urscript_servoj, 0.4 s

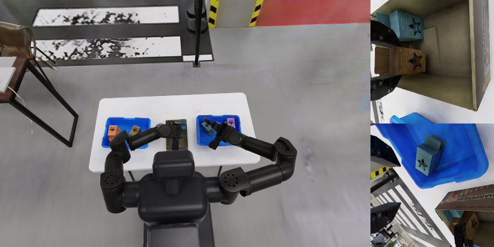R joints -81 -75 110 -118 51 10 23, 505 -240 182, 70 30 -65, 18 81 56, 69. L joints -58 16 -78 -83 -71 -24 -79, 512 7 95, 52 13 -85, 0 99 15, 50. Camera -140 -38 1397, 46 -3 -89, -5 -100 1
servoj([-1.4113, -1.3165, 1.9283, -2.0647, 0.8922, 0.1739, 0.4046]) # right
rq_move(85) # right
servoj([-1.0202, 0.2775, -1.3686, -1.4456, -1.2453, -0.4143, -1.3801]) # left
rq_move(132) # left

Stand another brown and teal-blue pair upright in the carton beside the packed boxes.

rq_move(83) # right
servoj([-1.0312, 0.2509, -1.3829, -1.3712, -1.2626, -0.4172, -1.3319]) # left
rq_move(143) # left
